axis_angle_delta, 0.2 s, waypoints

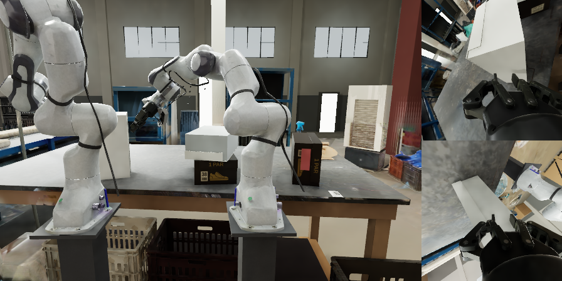R 455 251 250, -54 55 -64, -83 -22 51, 44. L 393 506 253, 56 -53 -64, -82 -25 -51, 44. Camera -883 -130 437, 98 -2 -19, -2 -100 0

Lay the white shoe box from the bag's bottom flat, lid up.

right position: 0.0 -1.5 -1.6; rotation: 0.07 0.98 -0.21 10.9; gripper: 4.4
left position: -0.6 0.4 -2.2; rotation: -0.15 0.99 -0.09 16.1; gripper: 4.4
